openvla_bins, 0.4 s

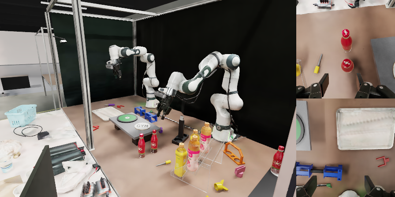R -328 -214 1825, 10 91 39, -61 -25 75, 87. L 89 136 1219, -37 93 3, -51 -23 83, 56. Camera 755, 0 -96 -28

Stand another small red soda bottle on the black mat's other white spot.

128 128 128 128 128 128 254 125 137 130 128 128 128 163
